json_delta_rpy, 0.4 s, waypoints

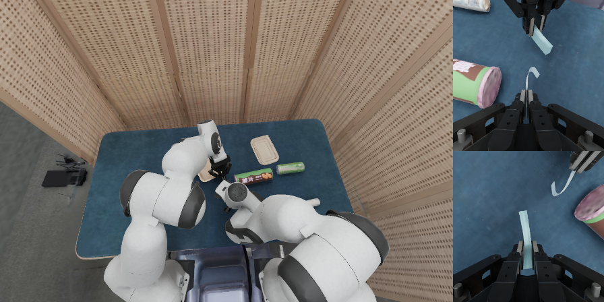R 318 -50 71, 13 1 -99, 77 -63 10, 10. L 444 -2 73, -52 -24 -82, -42 91 1, 2. Camera 61 -6 1108, 47 -1 -88, -2 -100 0

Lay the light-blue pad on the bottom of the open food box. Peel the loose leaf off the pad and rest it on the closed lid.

{"right": {"position": {"x": 64.1, "y": 40.6, "z": 57.5}, "rotation": {"roll": 0.0, "pitch": -0.1, "yaw": 3.9}, "grip": 0.00}, "left": {"position": {"x": 1.4, "y": 67.5, "z": 51.9}, "rotation": {"roll": -0.4, "pitch": -0.1, "yaw": 5.8}, "grip": 0.00}}
